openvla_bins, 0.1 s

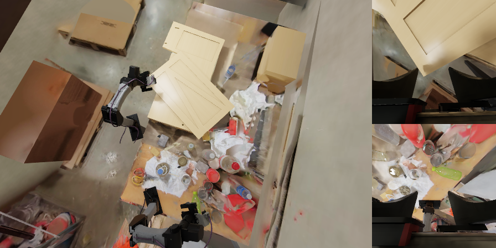R 29 520 868, 44 -1 90, 31 94 -14, 87. L -297 -329 1152, 54 -21 82, 13 98 17, 87. Camera 1239, 0 -16 -99

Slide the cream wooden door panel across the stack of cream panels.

128 128 128 128 128 128 255 131 123 128 128 129 127 255
